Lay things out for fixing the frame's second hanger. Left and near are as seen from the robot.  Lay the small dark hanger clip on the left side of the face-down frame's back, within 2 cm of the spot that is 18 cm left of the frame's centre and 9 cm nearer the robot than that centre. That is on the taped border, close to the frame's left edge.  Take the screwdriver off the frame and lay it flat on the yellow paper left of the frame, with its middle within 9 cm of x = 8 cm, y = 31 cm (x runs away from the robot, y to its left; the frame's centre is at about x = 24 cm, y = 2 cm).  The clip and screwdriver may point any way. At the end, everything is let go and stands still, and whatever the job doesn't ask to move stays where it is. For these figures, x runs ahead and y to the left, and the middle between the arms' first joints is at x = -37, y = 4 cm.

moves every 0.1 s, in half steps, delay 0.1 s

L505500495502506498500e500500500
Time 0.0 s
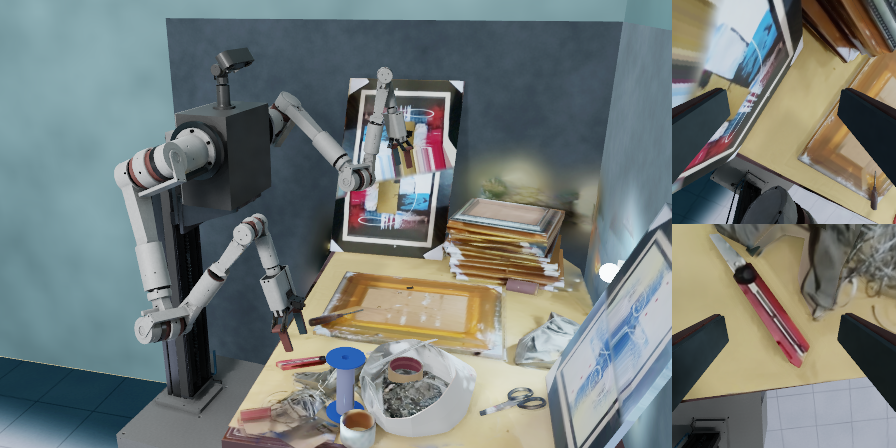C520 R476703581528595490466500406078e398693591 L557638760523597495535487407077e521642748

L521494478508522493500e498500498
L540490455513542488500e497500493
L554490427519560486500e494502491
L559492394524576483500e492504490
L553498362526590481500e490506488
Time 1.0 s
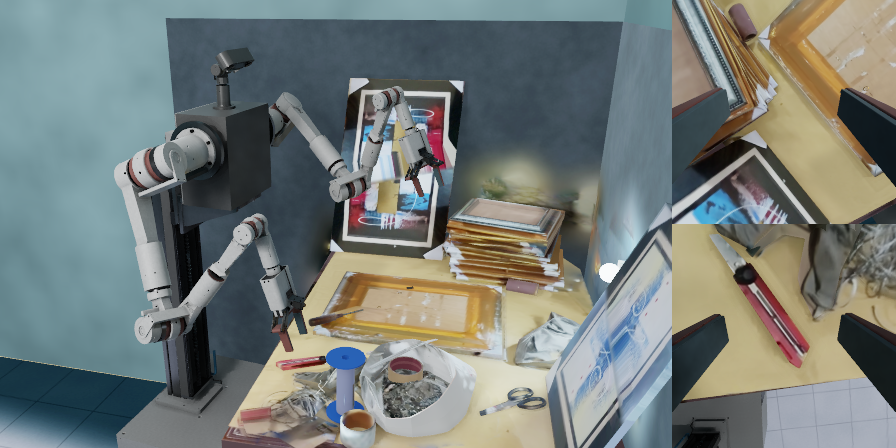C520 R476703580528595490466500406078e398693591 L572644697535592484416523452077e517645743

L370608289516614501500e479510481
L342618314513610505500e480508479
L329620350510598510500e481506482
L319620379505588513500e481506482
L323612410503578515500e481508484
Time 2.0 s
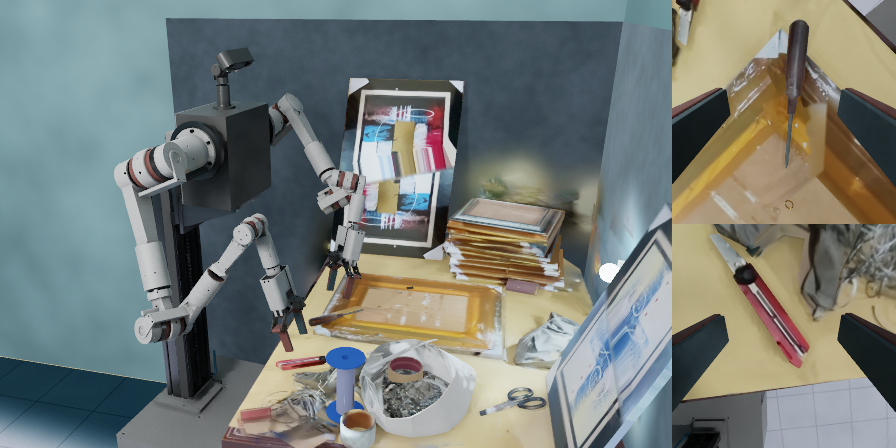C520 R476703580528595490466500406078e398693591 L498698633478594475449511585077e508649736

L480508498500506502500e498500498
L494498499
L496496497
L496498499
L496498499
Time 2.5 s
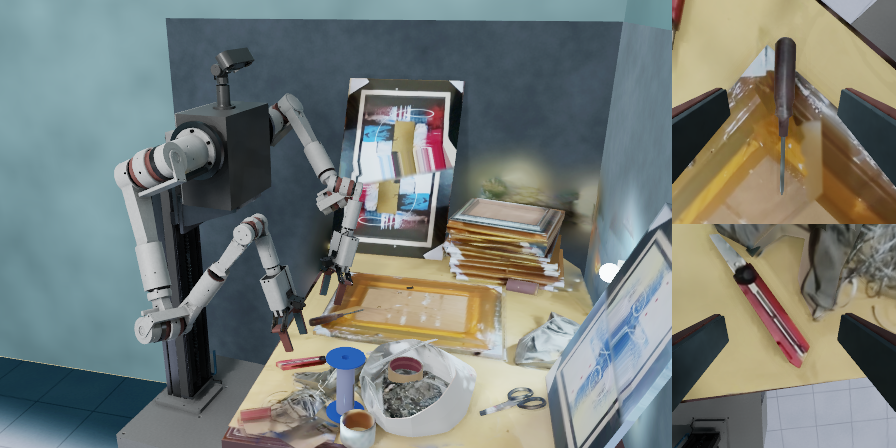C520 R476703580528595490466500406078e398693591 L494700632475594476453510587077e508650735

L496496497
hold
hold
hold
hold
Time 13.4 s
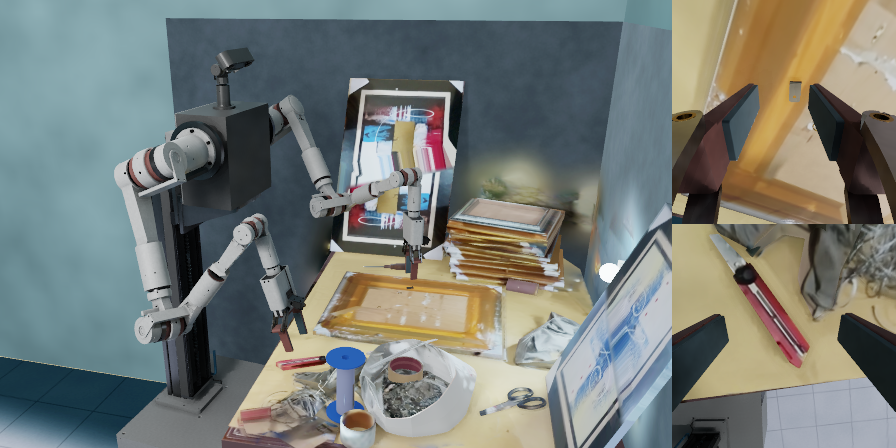C520 R476703580528595490466500406078e398693591 L557704687500600500523500403039e502662742

L499498496
hold
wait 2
L502512500500502500494
L500524498500504500494
L500528500502504500490e521506529
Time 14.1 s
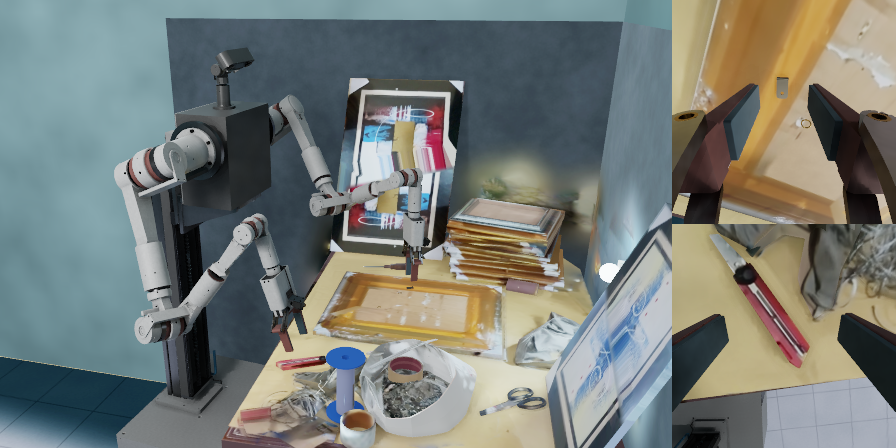C520 R476703580528595490466500406078e398693591 L557705685500600500523500403036e502661741

L500526502502502500494e530506535
L505524507
L502514502
L502512500e523498525
L500516500e530498533
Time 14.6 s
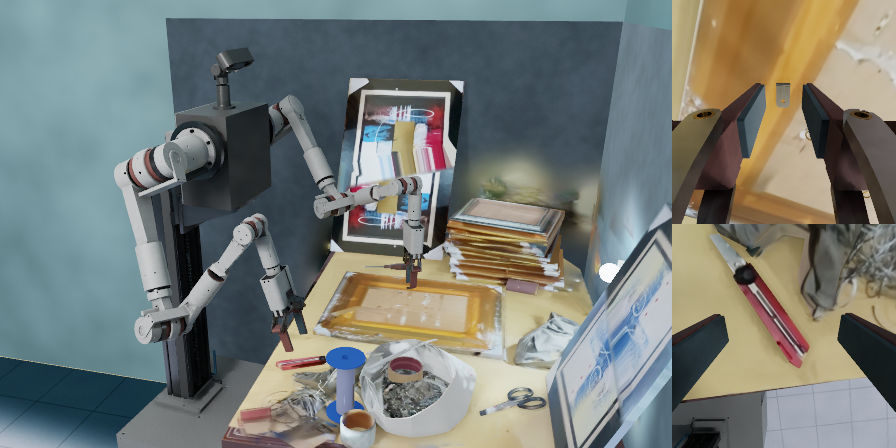C520 R476703580528595490466500406078e398693591 L557711685499600500521500402029e505662746

L505510507
L502506502500502500495
L500508500500502500495
L500506500500500500487e519496518
L500502500500500500487e519494518
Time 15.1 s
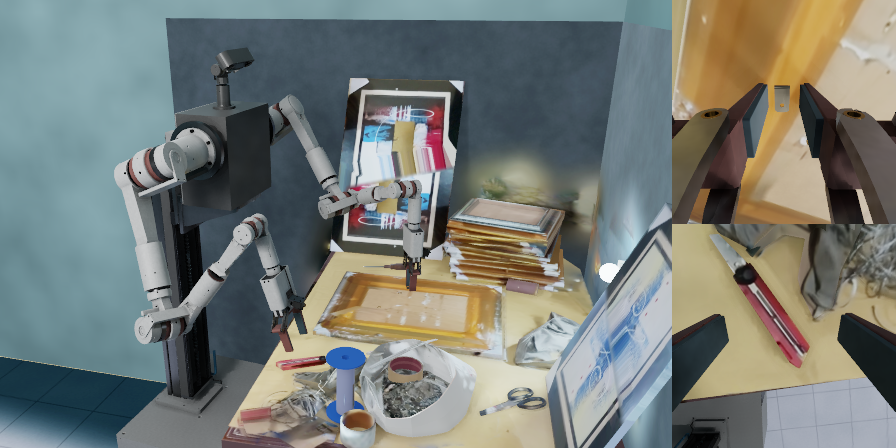C520 R476703580528595490466500406078e398693591 L557713685500600500521500402023e509662750

L503500505500500500488
L502500500500500500491
L500500500500500500493
L500500500500500500493
L500500500500500500495
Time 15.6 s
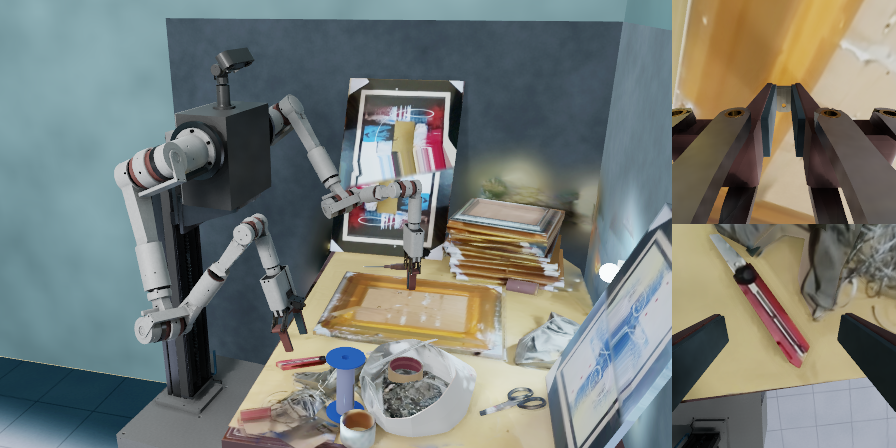C520 R476703580528595490466500406078e398693591 L557713685500600500521500402011e511661752

L500500500500500500504
L500498500
L500494500
L500484500
L500474500e528480514
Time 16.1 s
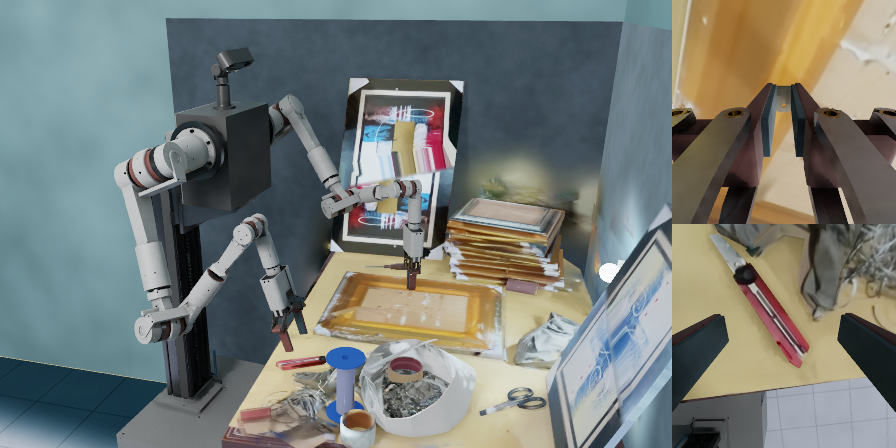C520 R476703580528595490466500406078e398693591 L557713685499600501521501402011e512661752

L500470498e533476519
L505470503
L502480500
L502492500
Le511494508
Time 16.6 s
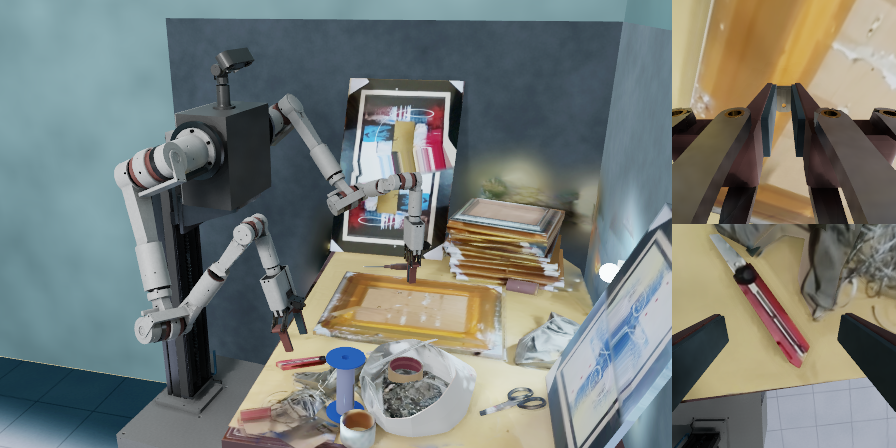C520 R476703580528595490466500406078e398693591 L557707685499600501521501402011e516657754

Le511494508
hold
hold
hold
hold
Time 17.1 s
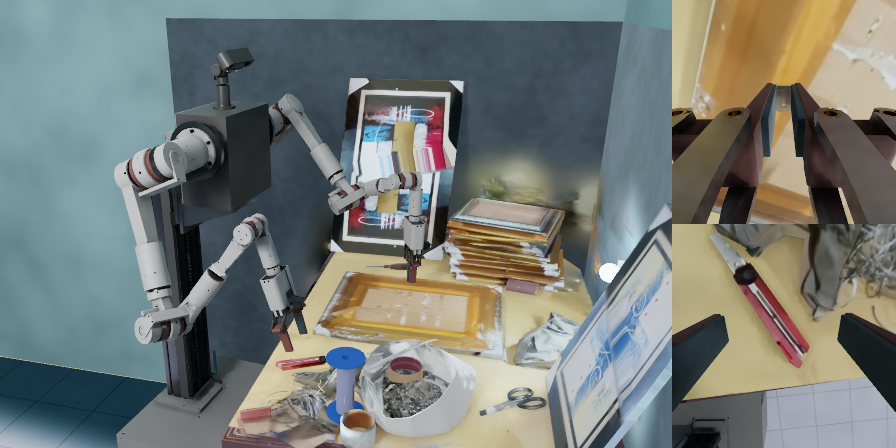C520 R476703580528595490466500406078e398693591 L558707685499600501521501402011e516657755

L498498500500502500500e496504499
L496494501498506498500e478520489
L494490509495508495500e453538480
L487492522495506495500e432550472
L480496539e421550467
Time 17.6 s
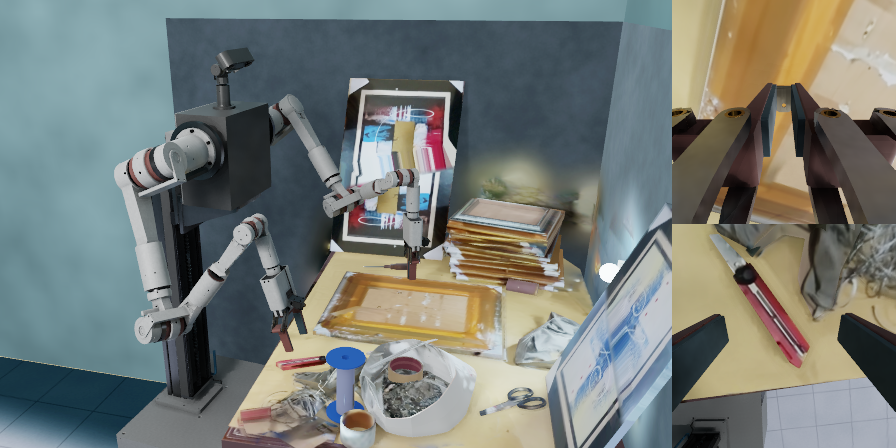C520 R476703580528595490466500406078e398693591 L558705688503600499517499401011e510662752

L474504556499496504500e417546466
L468512565501492506500e422538472
L469516559503494507500e437528479
L475512540503496507500e458516485
L489506514e483506494
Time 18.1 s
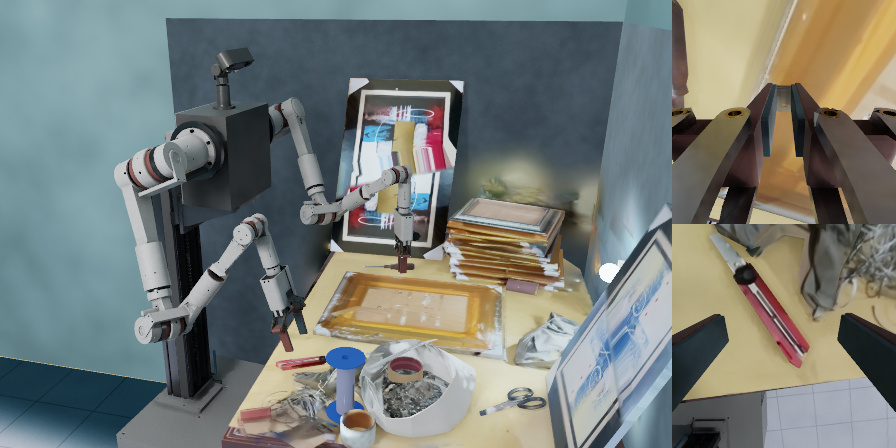C520 R476703580528595490466500406078e398693591 L551706702500600501520501402011e493671746

hold
hold
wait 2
L500510502
L500522502
L500524500e513516533
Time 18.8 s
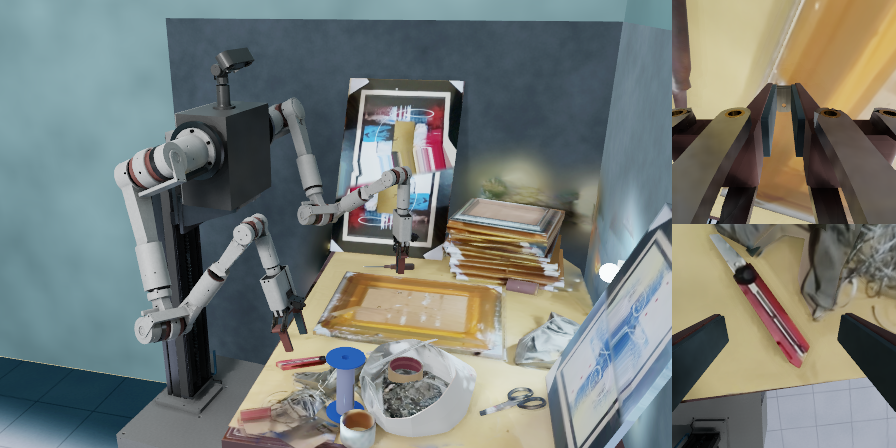C520 R476703580528595490466500406078e398693591 L550708703499600500521501402011e491672745

L500522500e524514542
L501516504
L501512504
L500510502e520506531
L500506500500500500514e521504529
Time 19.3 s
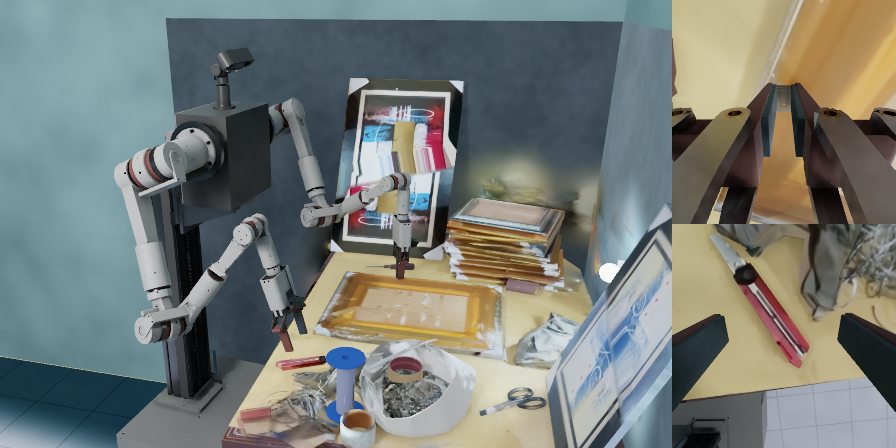C520 R476703580528595490466500406078e398693591 L550712703499600500521500402011e493675751

L505500505500500498513
L500500502500500500510
hold
hold
hold
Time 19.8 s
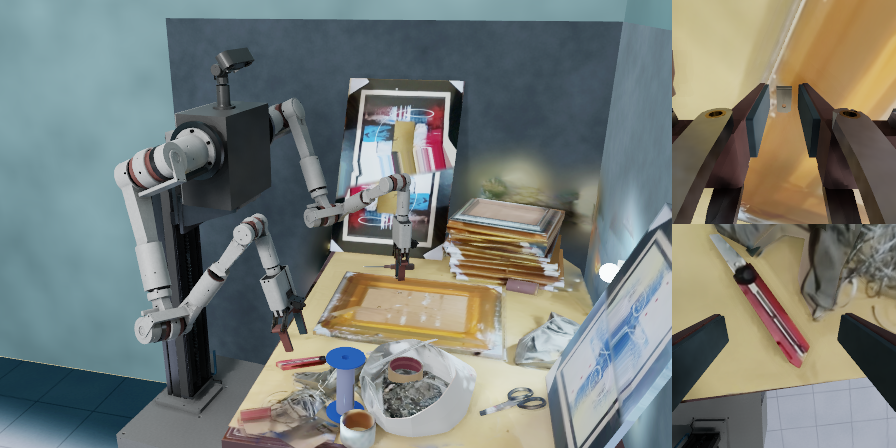C520 R476703580528595490466500406078e398693591 L550713703499600500521501402022e496675754

hold
L500494500
L500488500
L500480500500500500517e528492520
L500472500500500500517e537488526
L504470501500500498511
L504470501
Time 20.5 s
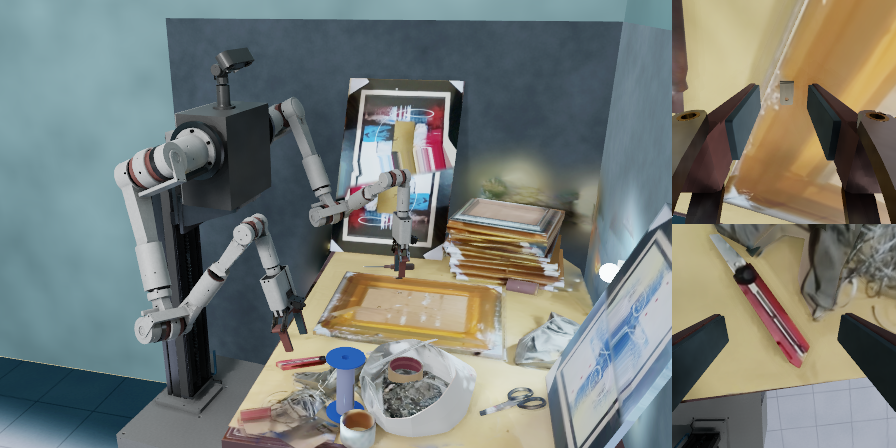C520 R476703580528595490466500406078e398693591 L550709704499600501521501402038e501674757

L500480500e525490515
L500492498e523492517
L505498503
hold
hold
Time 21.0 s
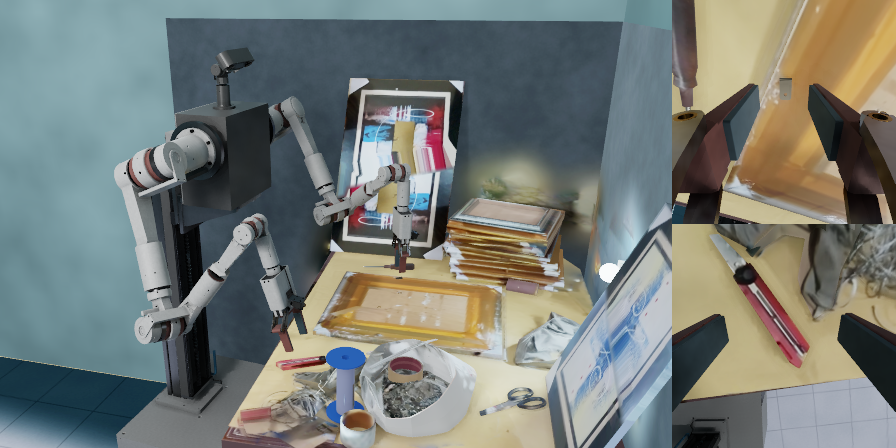C520 R476703580528595490466500406078e398693591 L550705704499600501521501402038e504671757

hold
L502470498e496490479
L500406500501500496500e486468430
L488364500498500498500e474448397
L478392497497500504500e477452414
L487452495e490476461
L497490495
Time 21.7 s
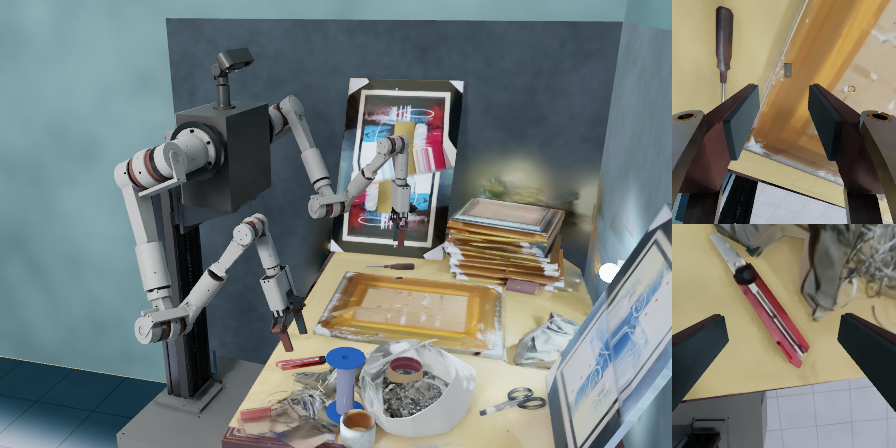C520 R476703580528595490466500406078e398693591 L548683704500600501521501402038e500663742

hold
hold
hold
hold
hold
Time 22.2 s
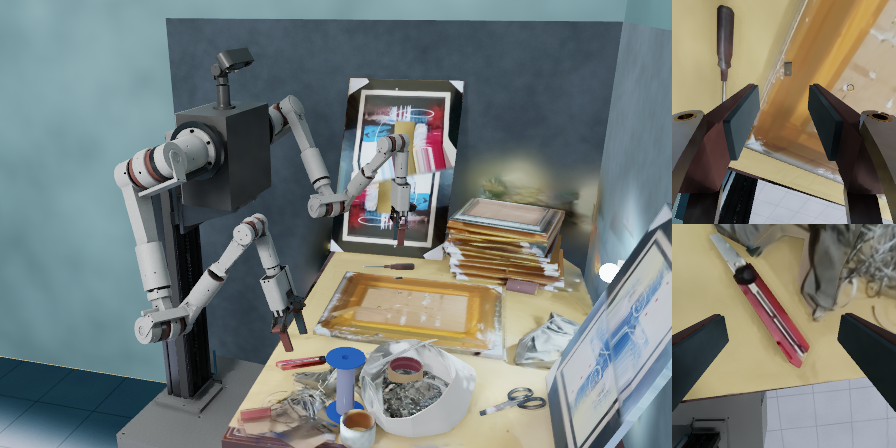C520 R476703580528595490466500406078e398693591 L548682704499600501521501402038e500662741

hold
hold
hold
hold
hold
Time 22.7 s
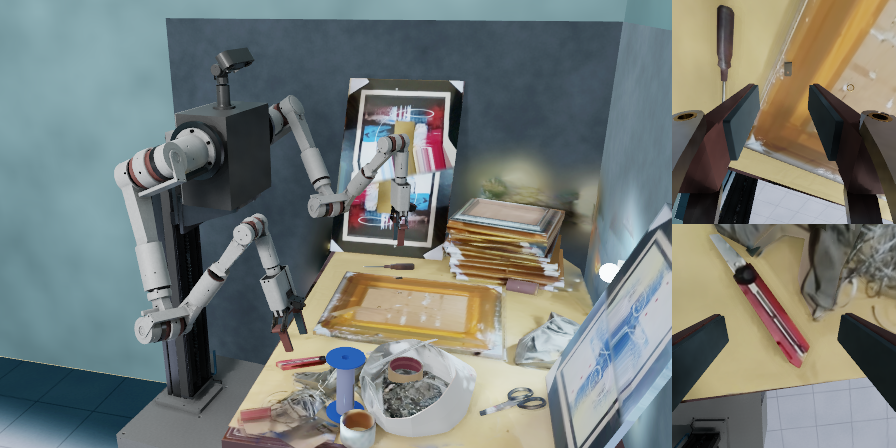C520 R476703580528595490466500406078e398693591 L548682704499600501521501402038e500662741

hold
hold
hold
hold
hold
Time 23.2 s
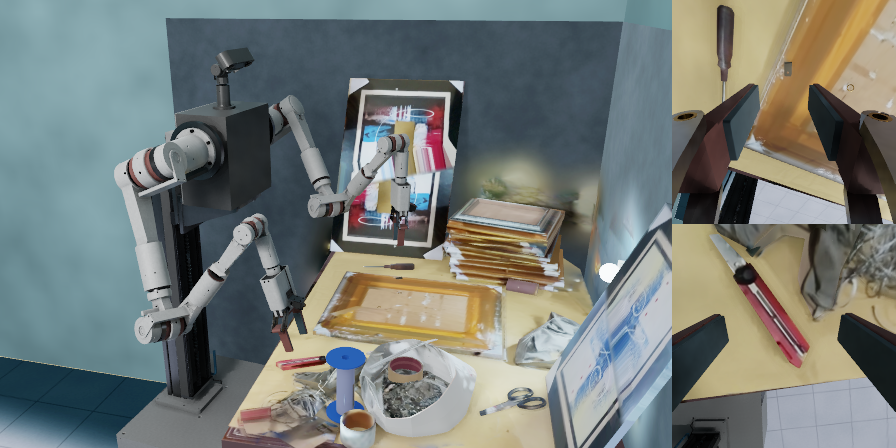C520 R476703580528595490466500406078e398693591 L548682704499600501521501402038e500662741

done
